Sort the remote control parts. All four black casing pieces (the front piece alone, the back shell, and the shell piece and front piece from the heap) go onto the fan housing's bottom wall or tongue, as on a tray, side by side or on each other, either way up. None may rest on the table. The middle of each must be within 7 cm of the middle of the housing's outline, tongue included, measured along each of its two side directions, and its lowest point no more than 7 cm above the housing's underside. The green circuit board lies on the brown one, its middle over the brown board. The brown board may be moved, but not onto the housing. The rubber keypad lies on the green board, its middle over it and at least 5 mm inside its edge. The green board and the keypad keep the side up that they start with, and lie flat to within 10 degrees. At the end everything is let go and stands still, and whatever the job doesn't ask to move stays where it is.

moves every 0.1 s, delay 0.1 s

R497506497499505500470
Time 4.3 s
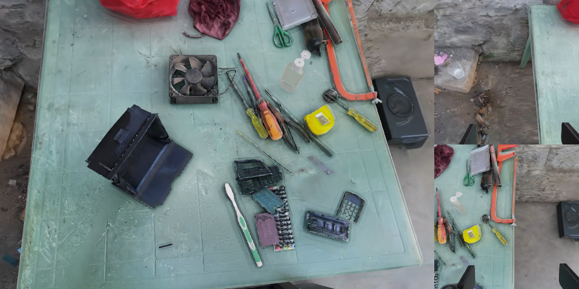C570 R615573302494589545599500513087 L377572277497588548600498509087

R493512494498510500470
R484529485494525500470
R476544477491537500490
R468559468488551502480
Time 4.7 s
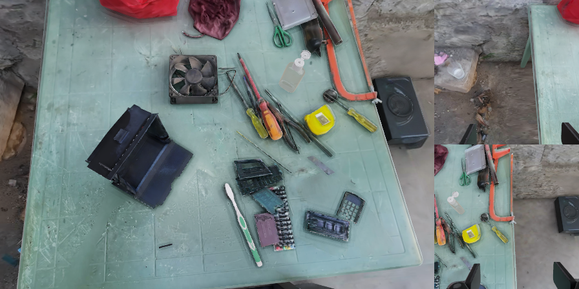C570 R614576301497590543600501504070 L377572277497588548600498509087

R472552472490545501495
R467561466488554503500
R461570461487562505500
R455581456486570508500
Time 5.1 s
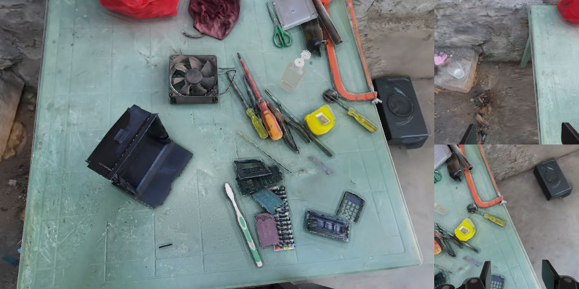C570 R606589294510594532594502466057 L377572277497588548600498509087

R450588451486576511500
R447593448486581513500
R446595447488582515500
R445595447490583517500
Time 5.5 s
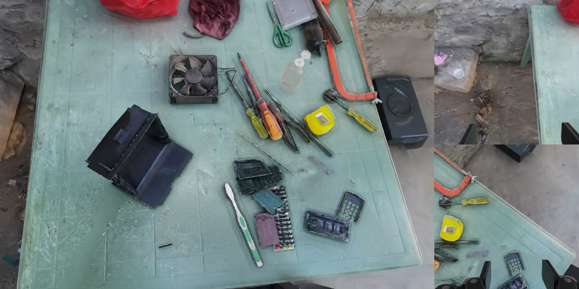C570 R596607284515598515563502422057 L377572277497588548600498509087

R449588452493576516500
R453580456495570516500
R463563465497556512500
R472548473498542510500
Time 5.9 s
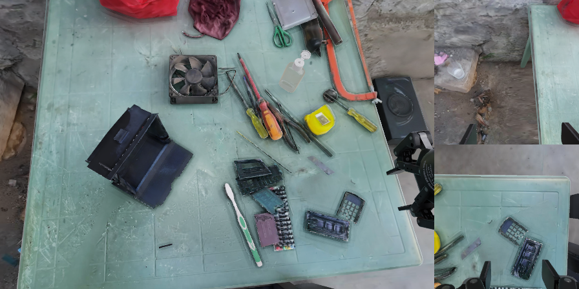C570 R583628274507600502506502400057 L377572277497588548600498509087

R483530482499526506500
R490518490500515504500
R495509494500508502500
R498504497500504501500
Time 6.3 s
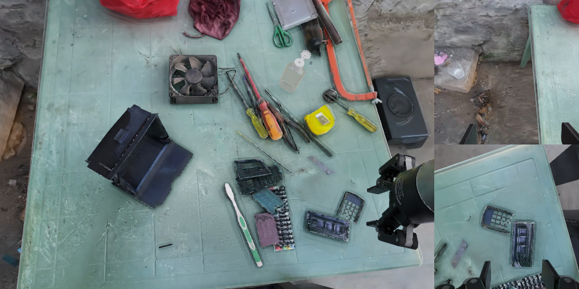C570 R578636269500600500479500402057 L377572277497588548600498509087

R499502499
hold
hold
hold
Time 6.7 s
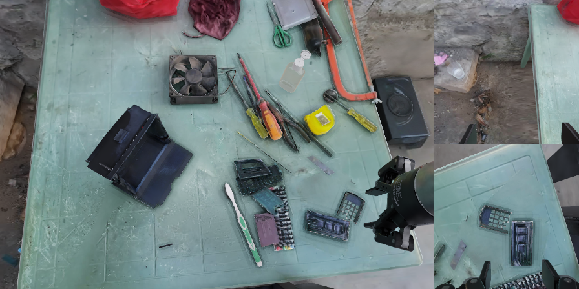C570 R578637268500600500476500403057 L377572277497588548600498509087

hold
R499505499
R498510498
R495525495
R492538492
R489553490
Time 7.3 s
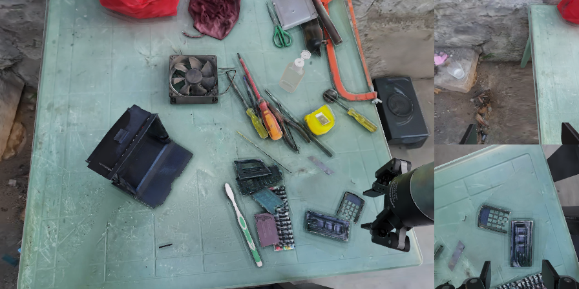C570 R577640268500600500476500403057 L377572277497588548600498509087

R488564488500501500500
R489565489
R490563490
R493550492
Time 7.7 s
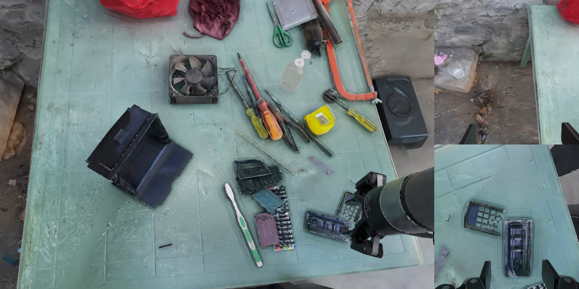C570 R574654265500600500476500403057 L377572277497588548600498509087

R496538495
R498524497
R499514498
R500507499
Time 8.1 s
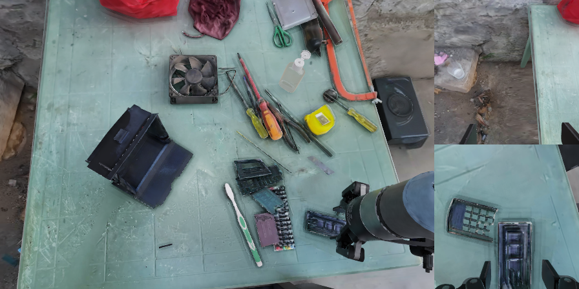C570 R573664264500600500475500403057 L377572277497588548600498509087

R500504500
hold
hold
hold
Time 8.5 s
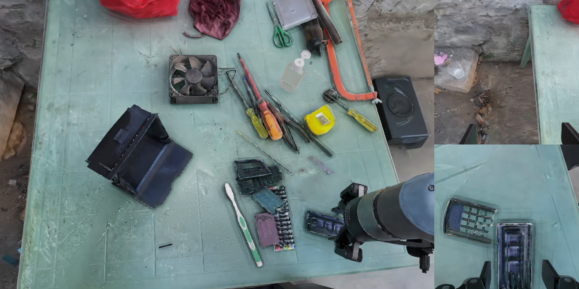C570 R573665264500600500475500403057 L377572277497588548600498509087

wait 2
R500502500
R500504500
R500510500
R500515500
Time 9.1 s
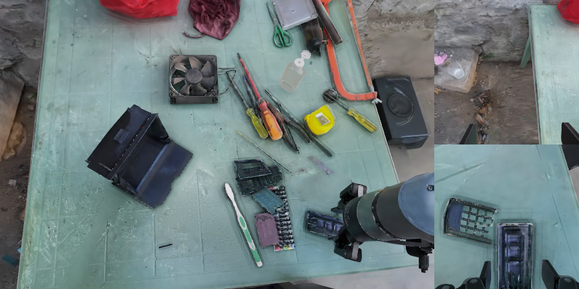C570 R573666264500600500475500403057 L377572277497588548600498509087

R500519500
R500520500
R500517500
R500513500
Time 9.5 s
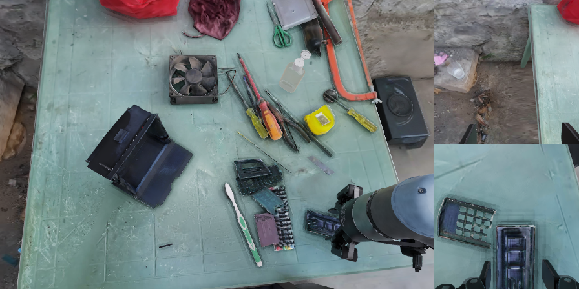C570 R573670264500600500475500403057 L377572277497588548600498509087

R500509500
R500505500
R500503500
hold
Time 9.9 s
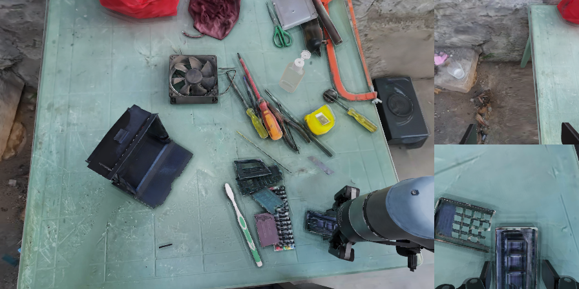C570 R573672264500600500475500403057 L377572277497588548600498509087

R500500500500500500474
R500500500500499500474
R500500500500499500474
hold
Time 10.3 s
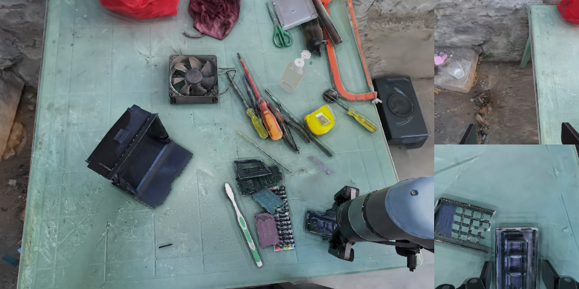C570 R573673264500600500476500403052 L377572277497588548600498509087

R500500500500500500484
R500500500500500500488
R500500500500500500488
R500497500500500500460
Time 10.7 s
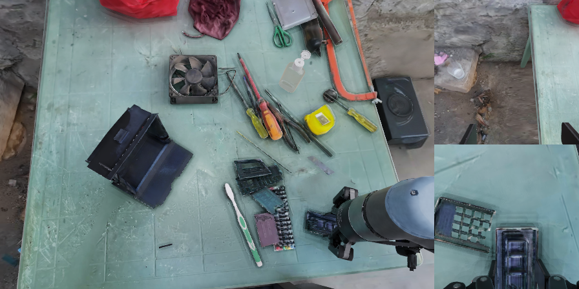C570 R573673264500600500476500403043 L377572277497588548600498509087

R500495500500500500460
R496486501500501500460
R492477502
R479466504500502500490
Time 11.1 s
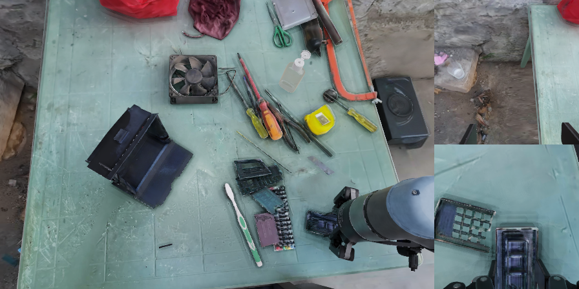C570 R573672264500600500476500403043 L377572277497588548600498509087

R468459507500503501490
R448458511500505501490
R432460514500506501490
R415467517500507502490
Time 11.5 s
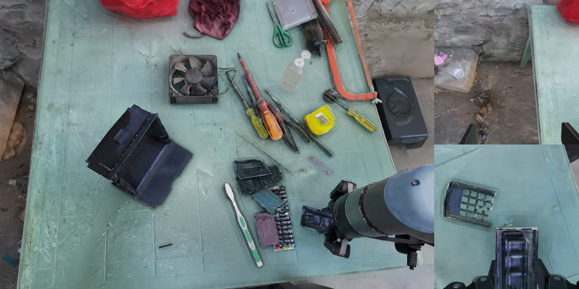C570 R566663266500600500474500404043 L377572277497588548600498509087

R404473519500508502490
R396480521501508502490
R391485522501509502490
R388491522501509502490
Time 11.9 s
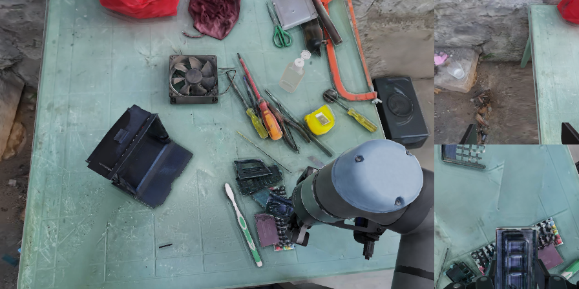C570 R544656271498600500468500405043 L377572277497588548600498509087

R387497523501509501490
R387504523501509501490
R387509523501508501490
R390514522501508502490
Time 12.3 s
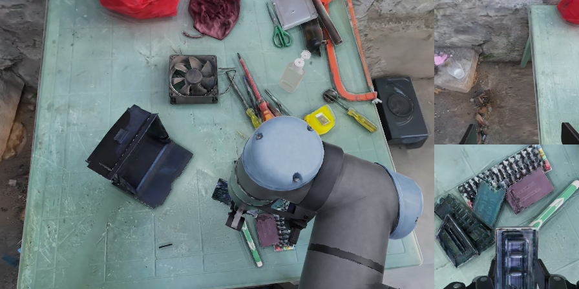C570 R518655277497600501461500408043 L377572277497588548600498509087

R394518522500508502490
R405520519500507502490
R416522517500507501490
R435519513500505501490
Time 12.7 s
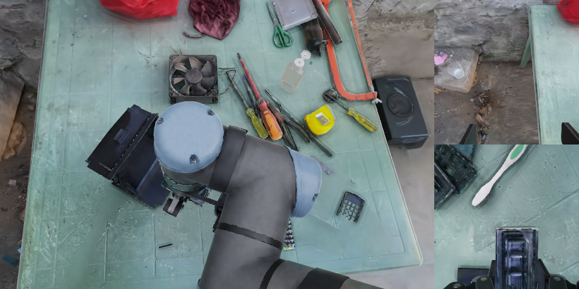C570 R493658282496600502455500411043 L377572277497588548600498509087

R451516509500504501490
R468511506
R481507503
R489504502
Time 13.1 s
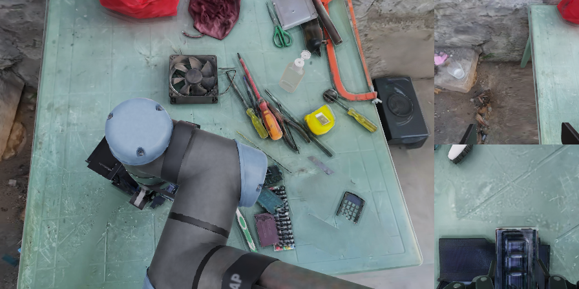C570 R480662285496600502452500412043 L377572277497588548600498509087

R494502501
R497500500
R498500500
hold
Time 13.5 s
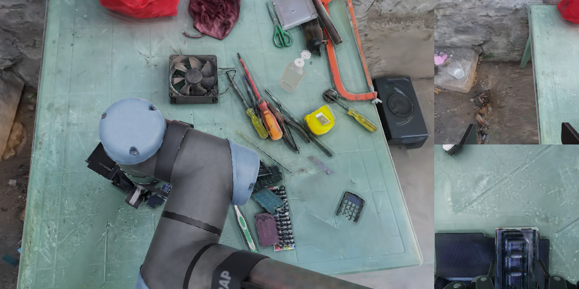C570 R478663286495600502451500413043 L377572277497588548600498509087

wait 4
R500503500
R500505500
R500511499
R501517499
R501520499
R501521499
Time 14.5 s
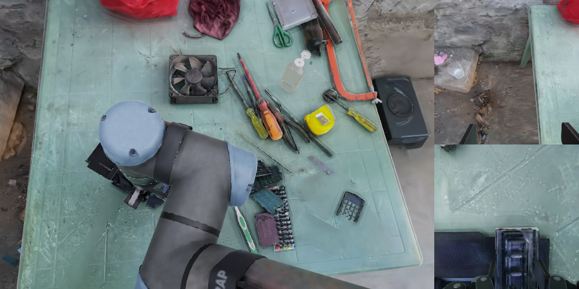C570 R478665286495600502451500413043 L377572277497588548600498509087

R501517500
R501513500
R501509500
R501506500
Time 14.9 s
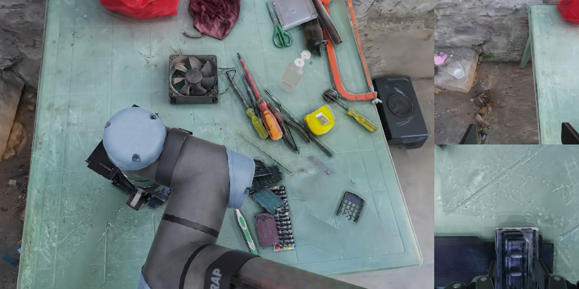C570 R478669286495600502451500413043 L377572277497588548600498509087

R502504500500499499514
R502502500500499499509
R502501500500499499509
R501501500500499500509
